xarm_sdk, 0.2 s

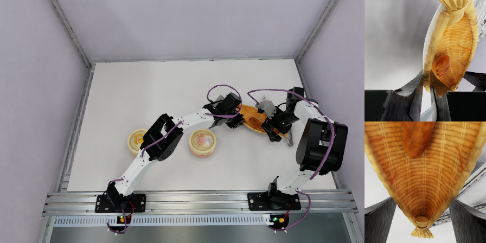R 289 -362 33, 17 23 -96, 77 -64 -1, 77. L 349 -225 36, 40 -58 -71, 41 -59 70, 7. Camera -172 36 968, 49 2 -87, -1 -100 -2
right.set_servo_cartesian([288.7, -362.4, 32.7, -179.4, -16.6, 50.3])
right.set_gripper_position(709)
left.set_servo_cartesian([349.0, -225.4, 36.3, 135.5, 0.1, 34.6])
left.set_gripper_position(69)

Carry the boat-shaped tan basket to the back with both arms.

right.set_servo_cartesian([289.3, -359.3, 33.5, -178.9, -17.4, 50.5])
right.set_gripper_position(707)
left.set_servo_cartesian([349.1, -222.6, 25.6, 136.6, -0.1, 34.9])
left.set_gripper_position(0)
